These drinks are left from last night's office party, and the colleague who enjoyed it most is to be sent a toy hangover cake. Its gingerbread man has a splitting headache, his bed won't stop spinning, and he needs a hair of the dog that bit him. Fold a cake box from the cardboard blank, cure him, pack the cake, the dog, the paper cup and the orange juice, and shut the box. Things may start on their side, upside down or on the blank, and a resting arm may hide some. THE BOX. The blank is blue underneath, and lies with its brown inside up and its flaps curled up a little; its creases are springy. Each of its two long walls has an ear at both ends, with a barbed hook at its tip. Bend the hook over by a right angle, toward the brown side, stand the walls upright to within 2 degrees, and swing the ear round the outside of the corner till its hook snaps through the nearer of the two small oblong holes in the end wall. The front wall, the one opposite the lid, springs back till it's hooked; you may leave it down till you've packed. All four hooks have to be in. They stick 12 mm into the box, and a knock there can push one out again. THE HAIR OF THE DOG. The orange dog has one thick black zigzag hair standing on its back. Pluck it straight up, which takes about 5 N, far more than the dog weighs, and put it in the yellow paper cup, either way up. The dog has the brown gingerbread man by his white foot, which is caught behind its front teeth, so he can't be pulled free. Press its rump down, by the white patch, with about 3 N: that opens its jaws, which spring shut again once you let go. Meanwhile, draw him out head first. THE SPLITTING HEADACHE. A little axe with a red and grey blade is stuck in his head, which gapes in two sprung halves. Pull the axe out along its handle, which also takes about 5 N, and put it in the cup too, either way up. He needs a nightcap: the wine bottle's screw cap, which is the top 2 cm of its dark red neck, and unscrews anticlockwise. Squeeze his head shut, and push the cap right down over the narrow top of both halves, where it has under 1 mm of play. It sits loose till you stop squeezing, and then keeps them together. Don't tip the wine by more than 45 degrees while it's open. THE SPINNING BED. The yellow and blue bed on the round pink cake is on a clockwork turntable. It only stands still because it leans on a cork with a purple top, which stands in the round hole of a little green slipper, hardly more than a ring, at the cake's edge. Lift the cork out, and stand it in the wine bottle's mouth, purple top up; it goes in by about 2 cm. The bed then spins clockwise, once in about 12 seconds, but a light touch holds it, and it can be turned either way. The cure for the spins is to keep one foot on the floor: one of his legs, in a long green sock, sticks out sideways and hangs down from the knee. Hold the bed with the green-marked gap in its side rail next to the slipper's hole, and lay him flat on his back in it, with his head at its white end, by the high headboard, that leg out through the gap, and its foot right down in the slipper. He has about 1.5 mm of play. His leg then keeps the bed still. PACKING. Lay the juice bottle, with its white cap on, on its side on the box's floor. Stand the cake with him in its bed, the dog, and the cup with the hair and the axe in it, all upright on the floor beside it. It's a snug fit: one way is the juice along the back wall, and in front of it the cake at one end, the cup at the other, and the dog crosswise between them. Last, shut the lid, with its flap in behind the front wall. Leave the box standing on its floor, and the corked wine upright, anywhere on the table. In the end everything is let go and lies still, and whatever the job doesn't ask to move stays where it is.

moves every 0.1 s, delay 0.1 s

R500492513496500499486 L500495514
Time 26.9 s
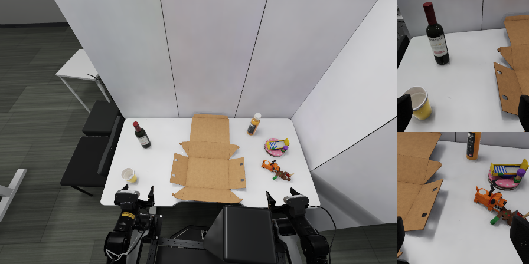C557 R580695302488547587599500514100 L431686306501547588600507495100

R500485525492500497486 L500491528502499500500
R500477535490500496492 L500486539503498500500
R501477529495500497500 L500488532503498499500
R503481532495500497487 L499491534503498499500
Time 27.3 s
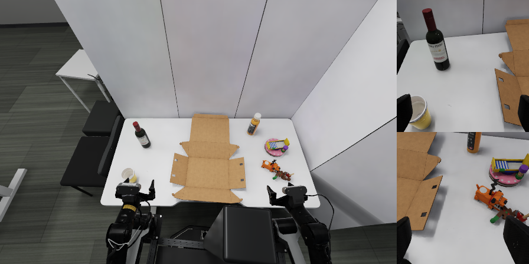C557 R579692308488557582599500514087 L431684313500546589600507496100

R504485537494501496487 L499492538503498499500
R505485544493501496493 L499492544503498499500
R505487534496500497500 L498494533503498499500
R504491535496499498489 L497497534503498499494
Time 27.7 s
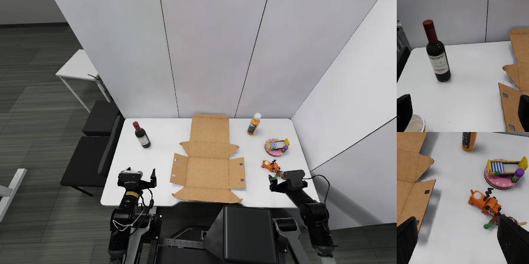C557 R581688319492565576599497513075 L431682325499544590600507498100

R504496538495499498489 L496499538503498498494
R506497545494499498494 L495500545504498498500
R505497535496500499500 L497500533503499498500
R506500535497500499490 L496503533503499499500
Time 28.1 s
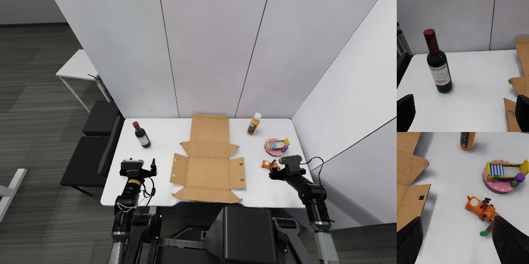C557 R583688330492571570599497514065 L430681336497542591600506500094

R507504538496500499490 L494507536503498499500
R509507544495500499494 L492509542504497499500
R507504534497500499500 L494506531504498499500
R508507532497500499491 L492509530504497499500
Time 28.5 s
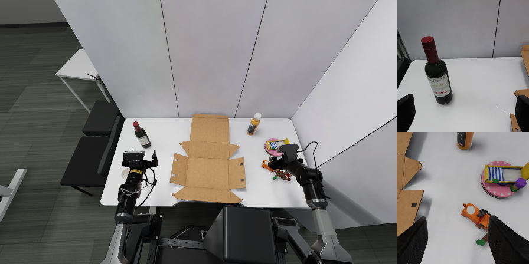C557 R585691340493576564599498514056 L429684347496540591600505502094

R509511534496501499491 L490513533503497498500
R512515540496501499495 L488517538503496498500
R509510531 L491512528503498499500
R510513530498500500492 L490513527504498499494
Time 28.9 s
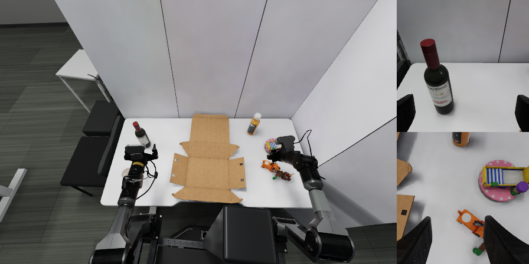C557 R588696350493581559599498514048 L426689358494540592600504505094

R511516532497500500492 L488517528505497499494
R513520537496500500495 L486522533505496498500
R510514528 L490517523504497498500
R510517527498501500492 L488519521504497499500
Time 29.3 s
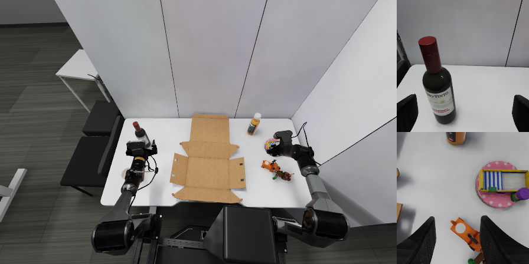C557 R591703359493584554599500514041 L423695367492537592600502508089

R511521527497501500492 L485523521504496499500
R514527531496501500495 L483530524504496499500
R511519524 L487521517503497499500
R511520523498501499493 L486522514504496499495
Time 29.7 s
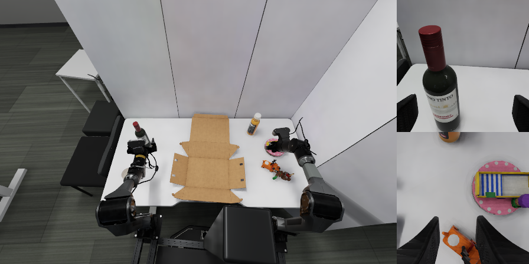C557 R594711366493587549599501513033 L419704374489535593599502511089

R512524524498501500493 L485526513504496499495
R514528526497501500500 L483530514505495499500
R512522521 L486524510504496499500
R509519517499500500495 L487520506504496499500
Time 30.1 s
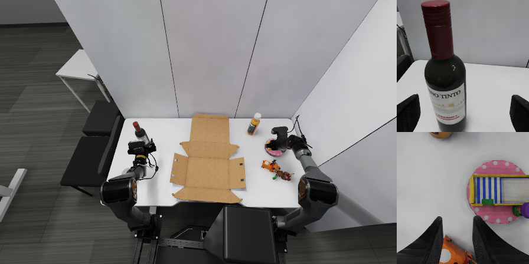C557 R597720372493589544599502513027 L415713378486533593599501515084

R507516514500500499495 L488518504504497500500
R507516513 L489518502504497500500
R506514511 L491515501503497499500
R506511510 L493513500502497499500
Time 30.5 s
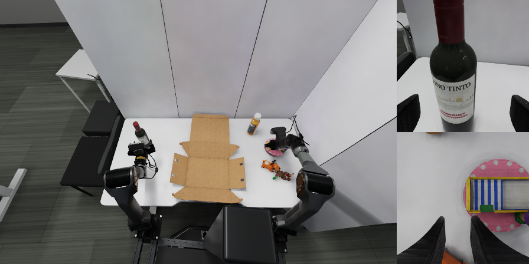C557 R599727375493590542599502513023 L412719380483530594598501517084

R505508509 L493511500502497499500
R505507508501501500500 L493510500502498499500
R505507507 L493509500
R505507507 L494508500502498499500
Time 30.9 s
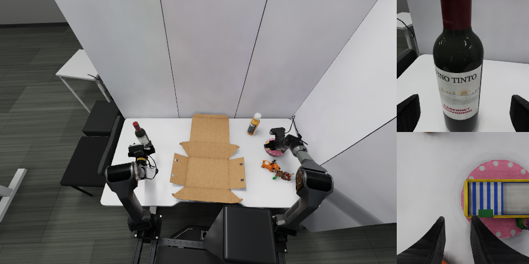C557 R599730376493590542599502513023 L410723380482530594598500519084

R505506508 L496508500
R504503508 L498504501
R503500507 L498502501
R503498506
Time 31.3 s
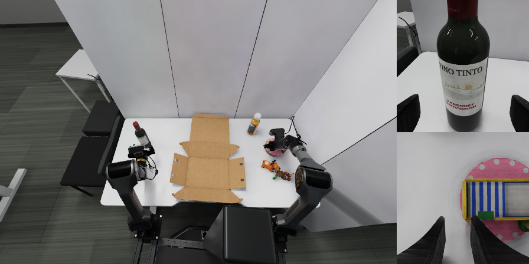C557 R600732377493591541599502512023 L409725380481529594598500520084

R503498505
R503498505
R503498505
R503498505
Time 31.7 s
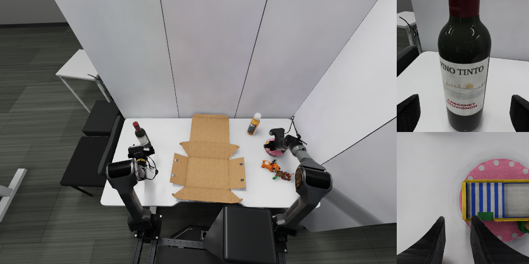C557 R600732377493591542599502512023 L409726380480529594598500521084

R503498505
R503498505
R502499504
R502499502
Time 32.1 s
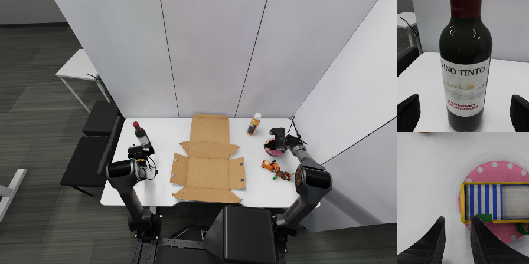C557 R600732378493590542599502512023 L409725380480528594598499521084

hold
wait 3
R500506504 L498502509
R499512508 L497504517
R499517511 L496507524
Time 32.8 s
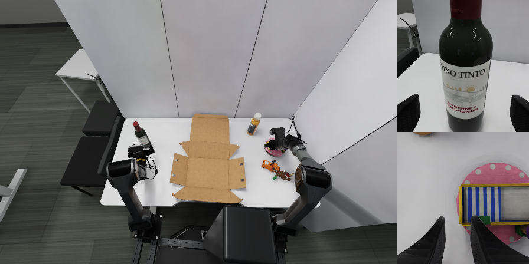C557 R601733379493590543599502512023 L408725382480527594598499521084

R499519512 L496510525
R498513508 L498509516
R498511507 L498509514
R498510507 L498509513
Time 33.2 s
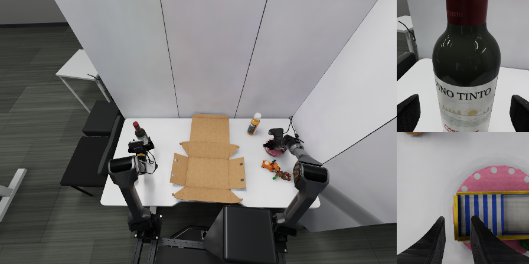C557 R602738381493590543599502511023 L407727389480526594598499521084

R498510508 L498509514
R497507505 L500507509
R497503503 L500507508
R496501501 L500506507
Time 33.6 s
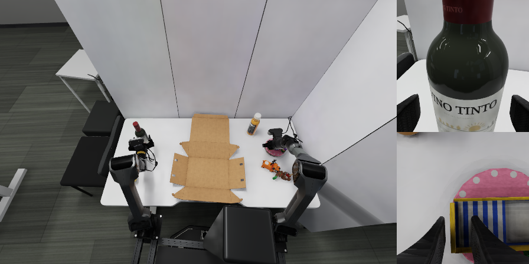C557 R602741383494590543599502511023 L406728393480526594598499521084

R496500501 L500507508
R496500501 L501506508
R496500500 L501506508
R496500500 L501506508
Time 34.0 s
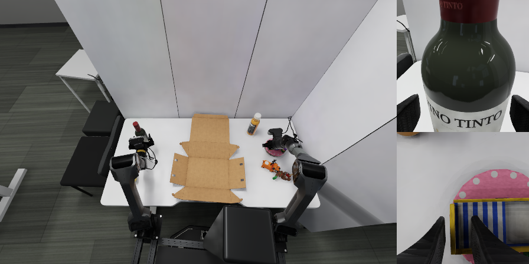C557 R602741383494590543599502511023 L405729396480526594598499521084

R496500500 L501506505
R497500500 L502505502
R497500500 L503504500
R497500500 L502504500
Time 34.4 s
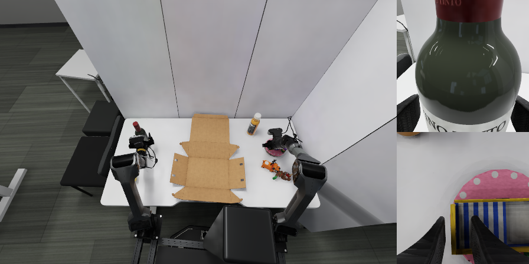C557 R602741383494590543599502511023 L405729398480527594598499521084

R497500500499499500477 L503504500498500500460
R497500500499499500477 L503504499498500500460
R497500500499499500490 L503504499498500500460
L502504499498500500460
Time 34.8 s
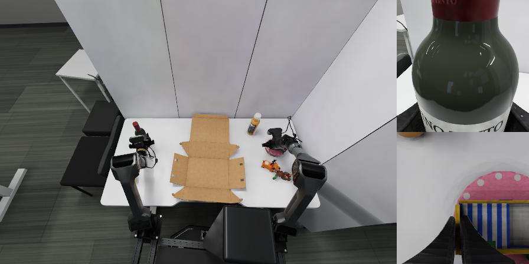C557 R602741384493590543599502511004 L405730398480527594598499521060

L502503499498500500460
L502504499498500500460
L502504499
L502503499
L502503499
L502503499
L502504499
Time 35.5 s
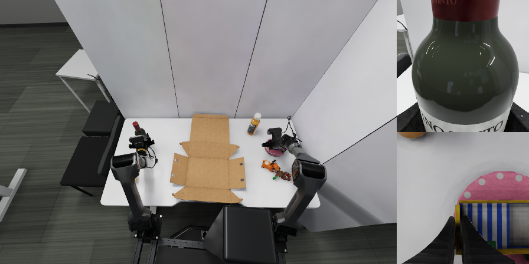C557 R601741384493590543599502512004 L405730398480527594598499521060

L502504499
L502503499
L502503499
L502503499
L502504499
L502504499
L502503499
L502503499
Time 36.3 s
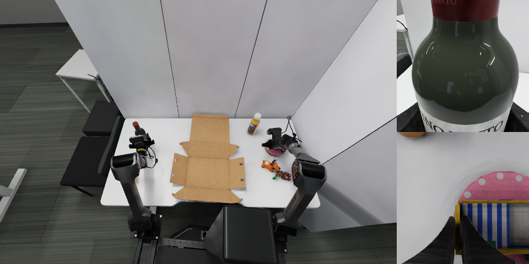C557 R601741384493590543599502512004 L405730398480527594598499521060

L502503499
L502503499
L502503499
L502503499
L501503499
L501503499
L501503499
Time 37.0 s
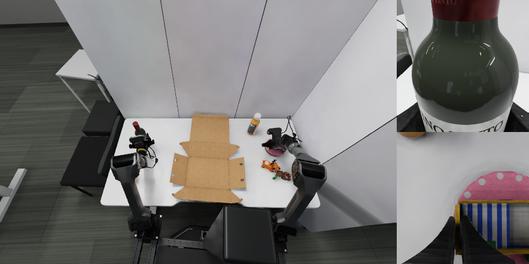C557 R601741384493590543599502512004 L405730398480527594598499521060

L501503499
L501503499
L501503499
L501503499
L501503499
R501488501 L501488500500501500490
R501476501501500500497 L501473501502501500490
R501467501 L500462501
R501460503503500499497 L499452502505500501490
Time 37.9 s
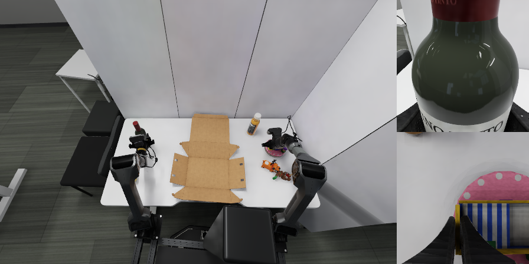C557 R600740382492592539599504511004 L405730397480532593598499521060

R502452509506500498497 L498442505508500502490
R502447512508499497497 L497431509512500502490
R496447512508499497497 L500422511515500503490
R497459511507499498497 L499427513518500504490
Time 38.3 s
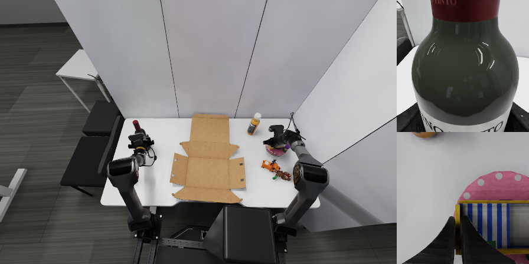C557 R599731381491592537599505510004 L406727394481543588598499521060

R493460510507499498497 L501425513519500504490
R489459509507499498497 L506424511519499504490
R483454509507499498497 L511421509518499504490
R488461510507499498497 L507428510519499504490
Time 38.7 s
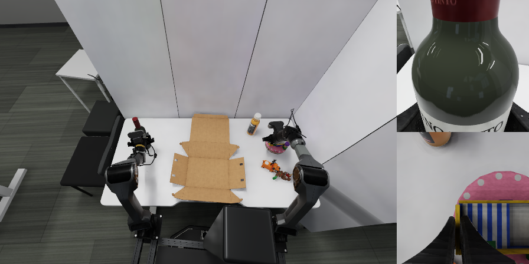C557 R595723381491593537599506511004 L409719393482543589598499520060

R495470510507499498497 L500439511518499504490
R502478509507499498497 L495447511518499504490
R504482509507500498497 L493450511517498504490
R505482510508500497497 L493449512518498504490
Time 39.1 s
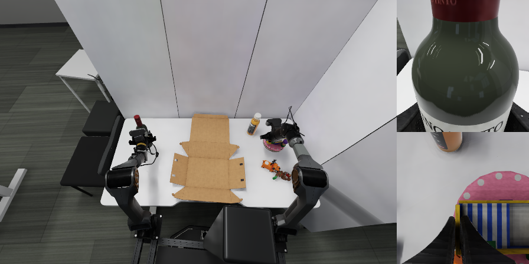C557 R592719382490593537599506512004 L412715393483542589598499519060

R505482510508500497497 L493449512518498504490
R505482510508499498497 L492448512518498504490
R505481510508499498497 L493448512518499504490
R505482510508499498497 L493448512518499504490
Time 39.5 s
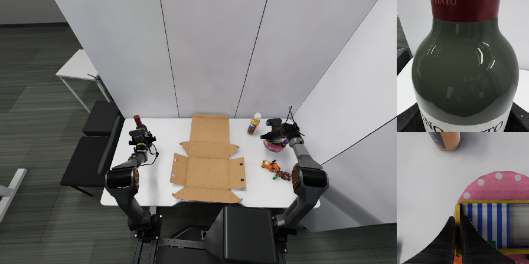C557 R592719382491593536599505511004 L412715392482543589598499520060

R504482510508499498497 L493448513519499504490
R504482510508499498497 L493448513519499504490
R504482510508499498497 L493447513519499504490
R504482510508499498497 L494447513519499504490
R504482510508499498497 L494447513519499504490
R504484510507499498497 L494448513519499504490
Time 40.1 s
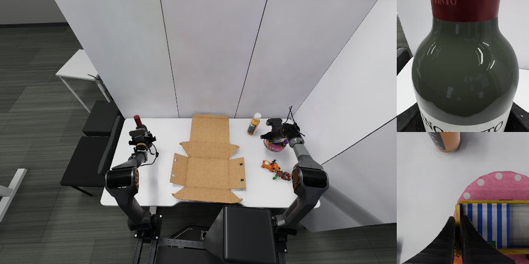C557 R592718382492592538599505511004 L412715392482543589598499520060

R503489508505499499497 L493447513519499504490
R502493505503499499497 L493447513519499504490
R501496503 L493447513519499504490
R501497503 L494448513519499504490
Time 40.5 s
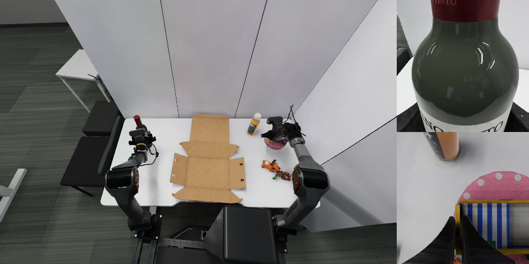C557 R593715383492591541599503512004 L412715392482543589598499520060

R501496503 L494447513519499504490
R501496503 L494451512518499503490
R501497503 L494455512516499503490
R501496503 L494457512516499503490
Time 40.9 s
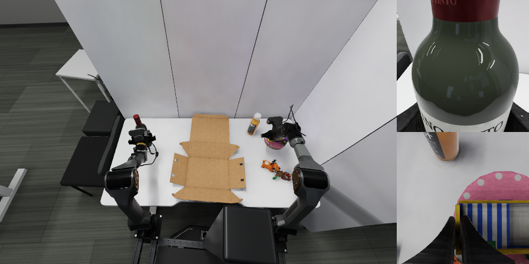C557 R593715383492591541599503512004 L412713393482541590598499520060

R501496503 L494457512516499503490
R501496503 L494457512516499503490
R487497498501503500497 L504456509515504505490
R473498493501506500497 L514455507514510506490
R468499490501507500497 L518455505514512506490
R462503486500508501497 L521457504513514506490
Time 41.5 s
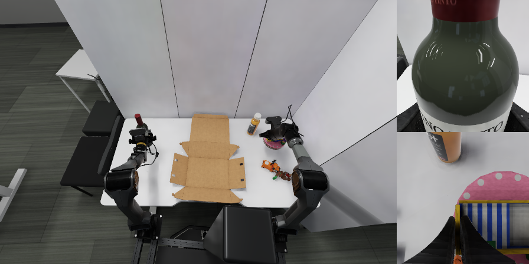C557 R590714383494590542599502510004 L414712393485540591599501516060

R462505485499508500497 L523460502512515505490
R466505486499508500497 L522462503512514504490
R465504485499508500497 L523461502513515504490
R464504485499508500497 L525459502514516504490
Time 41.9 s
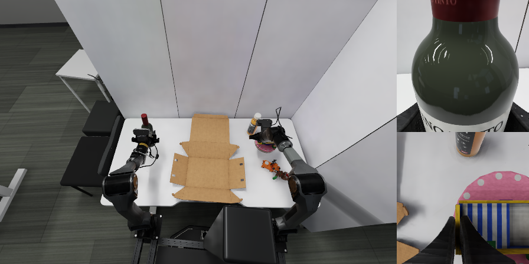C557 R577714379497590542600502502004 L422709391499539592600506499060

R467504485499508500497 L524459503515515503490
R466505484499508500497 L527457501516516502490
R465506482498509499497 L529455499516517501490
R469507482497508499497 L527456498515516501490
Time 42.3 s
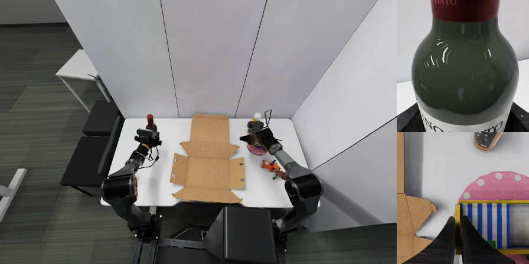C557 R563714376500590544600503493004 L429707389512539591598511482060

R468507481497508498497 L529458496514517501490
R467508482497509498497 L530460493513518501490
R470508484497509497497 L529462492512517500490
R468508484497509498497 L529465489510518500490
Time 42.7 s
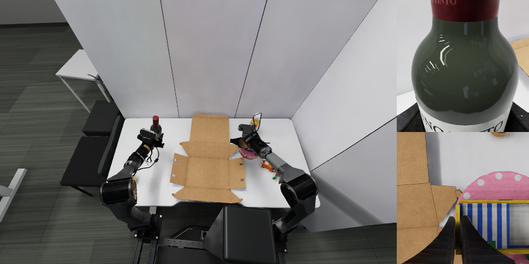C557 R551714371504590543599504485004 L436704385526537589593516467060

R468507484497509497497 L530467486509518500490
R471507485497509497497 L528470486508517499490
R470508484497509497497 L529474483506517499490
R469509483497509496497 L528477481505518500490
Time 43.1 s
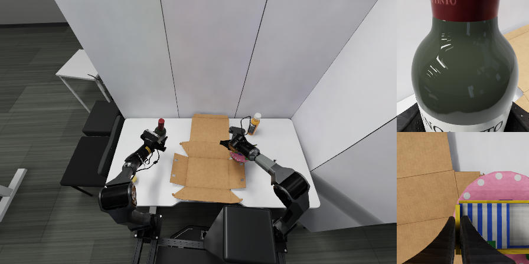C557 R538714367506590542597504477004 L443702380538538584585520452060

R474509485497508496497 L525478482504516499490
R474514484497508496497 L526481478503517500490
R473518484497507496497 L527484475501518501490
R482516488498506495497 L522484480502515499490
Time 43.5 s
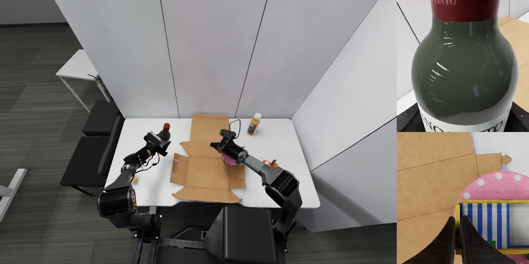C557 R526716363508591541595505470004 L449702373549543576575523439060

R483521488498505495497 L516483489503510497490
R483524488498504495497 L509481496504505495490
R482529489498503495497 L506480500504502494490
R482533488498502495497 L505479501505501494490
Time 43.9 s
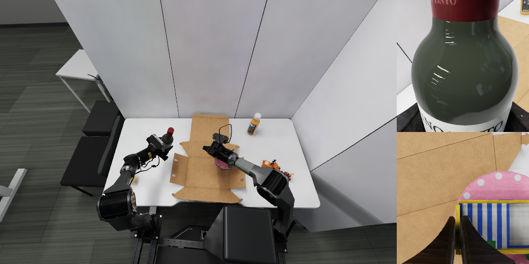C557 R517721361510591541594505466004 L452703369554546570568524431060

R483533488498502495497 L506480502505502494490
R484532490499502496497 L506480502505502494490
R490523494500501496497 L506480502505502494490
R495521496500501496497 L506480502505502494490
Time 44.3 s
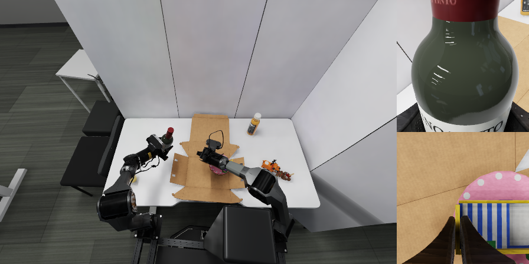C557 R510730357512591539594503465004 L452702369554546570569524431060

R499521497500501496497 L506480502505502494490
R503517498499501496497 L506480502505502494490
R505517498499501496497 L505482502505501495490
R507518497499501495497 L503485503504500497490
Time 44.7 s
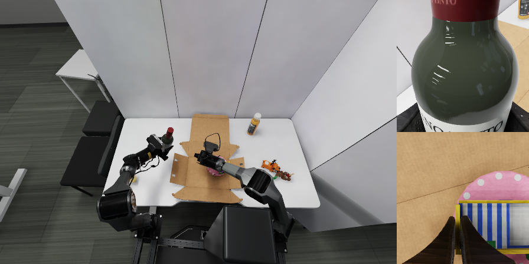C557 R507734357511591540594504465004 L453701368556544570568523431060

R508519497499501495497 L501490503502500498490
R509520497499501494497 L500494503
R510519496498501494497 L500495502
R510518496498501494497 L500496501
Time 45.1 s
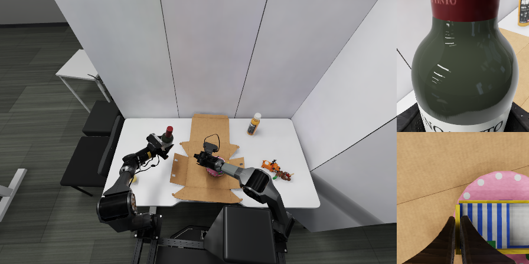C557 R506737358510591540594505465004 L453698369557542571569522431060

R510518496498501494497 L501497501
R510518496499501495497 L501497501
R511516495499501494497 L501497501
R511514495498501494497 L501497501
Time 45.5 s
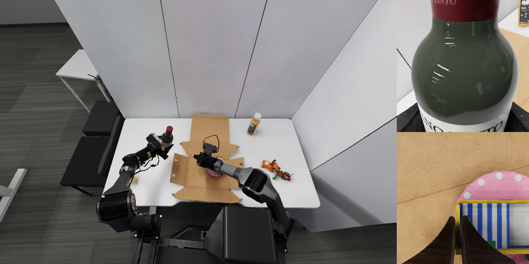C557 R506739358511591541594504466004 L453698369557541571569522431060

R512513495498501495497 L501497501
R512513495497501495497 L501497501
R512514495497502495497 L501497501
R512514494497502495497 L500498501
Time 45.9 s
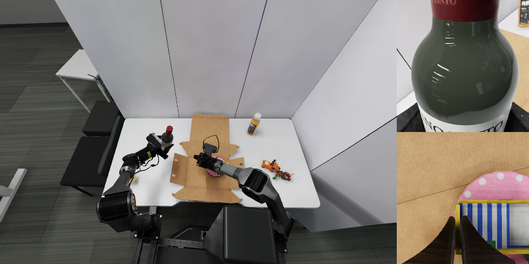C557 R506739358511590541594504466004 L453698369557541571569522431060

R511513494497502495497
R511513494497502495497
R511513494497502495497
R511513494497502495497
R511514494497502495497
R510513494498501495497
R509511495498501496497
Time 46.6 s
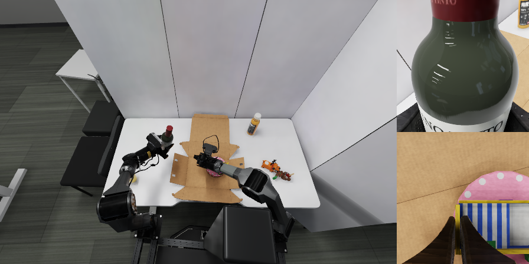C557 R506739358511590541594504467004 L454697369558541571569523431060

R509511495498501496497
R508511496498502496497
R508511496498502496497
R508511496498502497497
R508510496498502497497
R508511496498502497497
R508511496498502497497
R508510496498502497497
R508510496498502497497
R508511496498502497497
R508510496498502497497
R508510496498502497497
R509508496497502497497
R510504495497502497497
R511501495498502497497
R512499494498503497497
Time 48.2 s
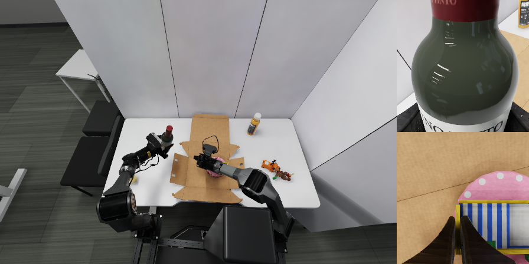C557 R506740357511590542595503467004 L454697369558541571569523431060

R511499495498503497497
R510499496498503497497
R508500497498502498497
R507502498
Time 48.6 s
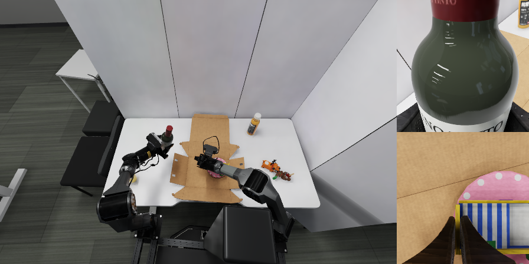C557 R507740356513590541594501467004 L454697369558541571569523431060

R507504498
R507505498
R507505498
R507505498
R507505498
R507505498
R506505498
R506504499
R505504499
